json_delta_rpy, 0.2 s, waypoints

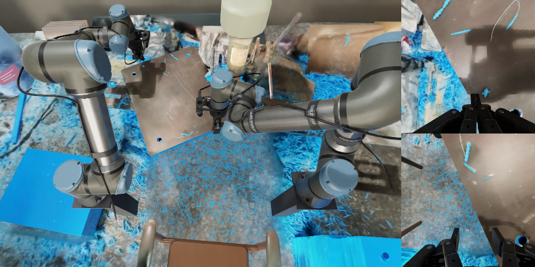R 276 -56 72, -9 6 -99, 100 1 -9, 55. L 708 340 71, 11 -8 -99, -99 8 -12, 1. Camera -228 -15 1005, 45 2 -89, 1 -100 -2

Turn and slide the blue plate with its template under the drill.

{"right": {"position": {"x": 30.9, "y": -61.5, "z": -6.2}, "rotation": {"roll": -1.3, "pitch": -2.5, "yaw": 12.3}}, "left": {"position": {"x": -39.4, "y": 61.1, "z": -6.7}, "rotation": {"roll": 1.8, "pitch": 3.3, "yaw": 12.5}, "grip": 0.00}}
